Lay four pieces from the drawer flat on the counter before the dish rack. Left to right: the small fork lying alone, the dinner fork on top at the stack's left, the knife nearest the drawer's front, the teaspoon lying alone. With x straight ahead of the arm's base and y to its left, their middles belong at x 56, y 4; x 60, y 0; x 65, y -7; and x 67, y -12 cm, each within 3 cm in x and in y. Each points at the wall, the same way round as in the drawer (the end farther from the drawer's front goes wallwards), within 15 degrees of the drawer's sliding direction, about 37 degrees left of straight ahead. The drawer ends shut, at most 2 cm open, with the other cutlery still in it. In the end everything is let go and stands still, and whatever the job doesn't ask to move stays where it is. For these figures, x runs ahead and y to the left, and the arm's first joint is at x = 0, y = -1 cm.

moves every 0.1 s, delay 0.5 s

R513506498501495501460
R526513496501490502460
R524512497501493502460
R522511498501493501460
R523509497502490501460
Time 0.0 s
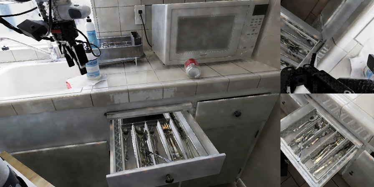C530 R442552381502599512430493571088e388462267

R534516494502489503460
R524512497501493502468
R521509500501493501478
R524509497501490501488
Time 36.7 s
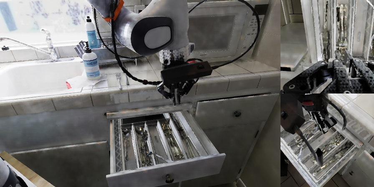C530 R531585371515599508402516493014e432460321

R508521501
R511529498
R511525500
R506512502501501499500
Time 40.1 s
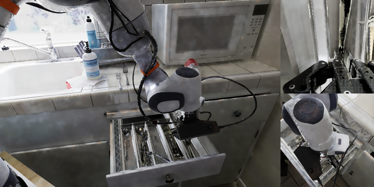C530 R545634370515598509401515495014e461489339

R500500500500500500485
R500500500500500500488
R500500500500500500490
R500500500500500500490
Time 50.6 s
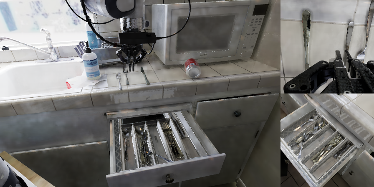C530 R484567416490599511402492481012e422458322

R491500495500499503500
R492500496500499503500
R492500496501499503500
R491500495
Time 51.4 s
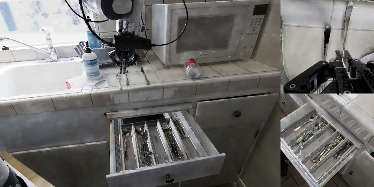C530 R476567413479597511404481478012e421457319

hold
hold
hold
hold
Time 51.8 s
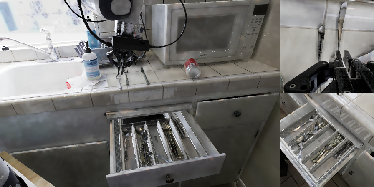C530 R474567413477597511405480477012e421456318

R498511498500501500500
R497521496500503500500
R497524497
R497517500
R497508502
R498508501
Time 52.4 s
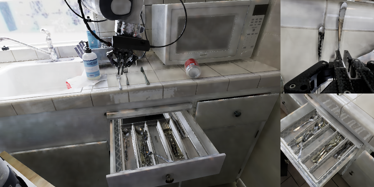C530 R473568412476597511405479478012e421457319

R499506501
R500503501
hold
hold
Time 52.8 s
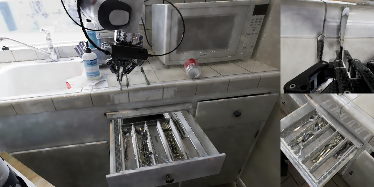C530 R472575411476597511404479480012e421457320

R500500500500501500488
R500500500500501500488
R500500500500500500490
R500500500500500500495
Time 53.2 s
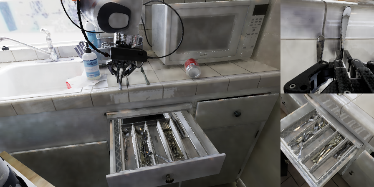C530 R472577412477597511404479480012e421457321

R500500500500500500495
R500500500500500500495
hold
hold
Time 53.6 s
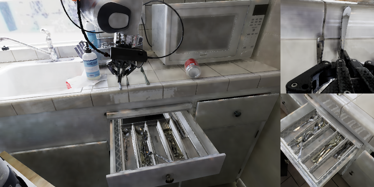C530 R472577412477597511404479481005e421457321

hold
hold
R500492500
R500484500
R500479499
R500480499
R500491499
R500497499
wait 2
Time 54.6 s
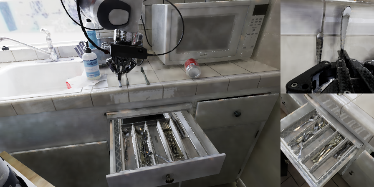C530 R472571412476596512404479480005e421457319

hold
R496501512
R491501524
R487507534
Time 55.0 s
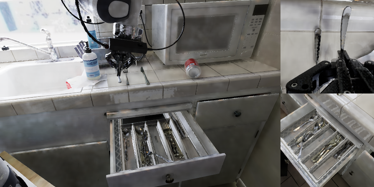C530 R472569412476596511404479480005e420456318

R488513533
R495516518
R499515507
R501511500
R500509501
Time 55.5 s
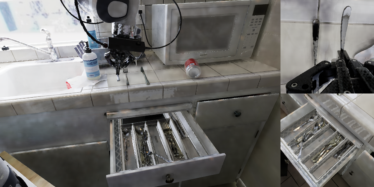C530 R468570420477597511404479480005e421457322

R499505502
R499502501
R499501500500500500514
R499501500500500500513
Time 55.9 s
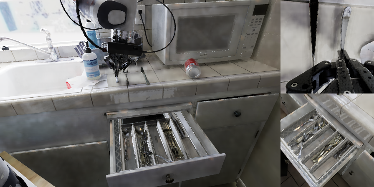C530 R467576424477597511404479481005e422460328

R499501500500500500512
hold
hold
hold
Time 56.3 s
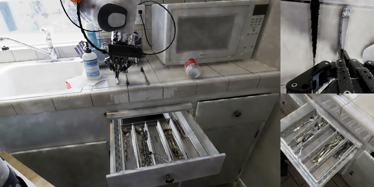C530 R467577424477597511404479481006e422460328

hold
hold
hold
hold
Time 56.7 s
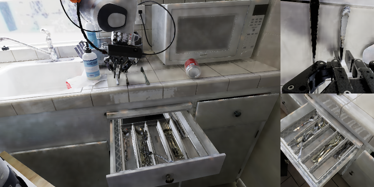C530 R467577424477597511404479481018e422460328

hold
R500491500
R501482499
R502474492
R503473484
R503478482
R502482484
R501491492
R501498496
hold
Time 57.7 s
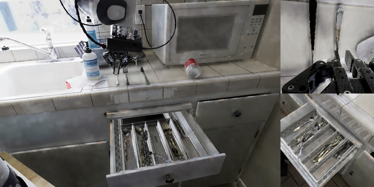C530 R467570423477597512404479481018e421458325

hold
hold
hold
R504501486500500500495
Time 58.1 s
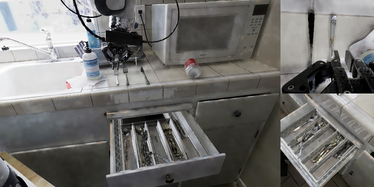C530 R468564418477597512404479481018e420456319

R508503472500500501495
R510504462
R509504463
R507505467501500501500
R508506466
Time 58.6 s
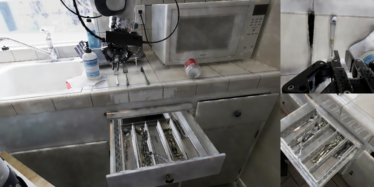C530 R468564417477597511404479481017e419456317

R509506464
R507506466500501501500
R507510467
R509513468
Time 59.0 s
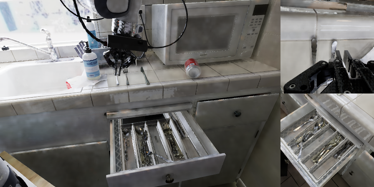C530 R472566402475596511404478481013e418455310

R508515468500500501500
R506519472
R506523475
R506527478501500501500
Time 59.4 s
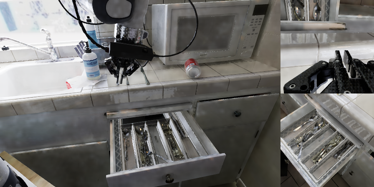C530 R476569388474596512405476482013e417454304

R505531484
R505533489
R504535492
R502535495
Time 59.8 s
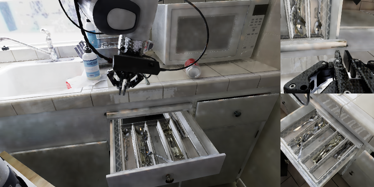C530 R479577376473596512405475482013e418454302

R502535498501501501500
R501536501
R502536502
R502530503
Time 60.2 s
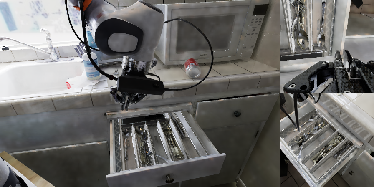C530 R480590370472595512405474482013e422455308

R501524503
R501519502
R501514501
R502512501
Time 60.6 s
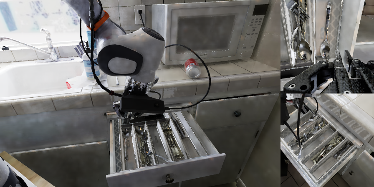C530 R481605369471595512405474483013e427458318

R501510501
R501509501500500501500
R501508501
R501507502
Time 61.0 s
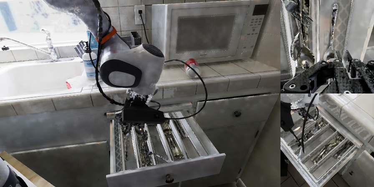C530 R481613370471595513405474483013e431462326

R500508501
R500508501
R501506501
R501502501
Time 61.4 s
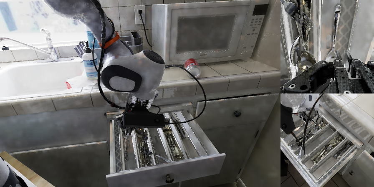C530 R481617370471595512405473483013e433463329

hold
hold
hold
hold
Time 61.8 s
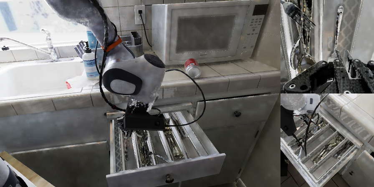C530 R481619370471595512405473483013e435465331

R496512504501502497500
R492523506501504493500
R489531505500503494500
R491529504500501497500
R498518505
R500513502
R498508502
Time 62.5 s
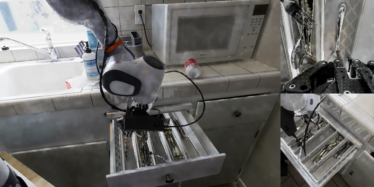C530 R481622371473595514404475485013e435466333

R498508502
R499506501
R499503500
hold
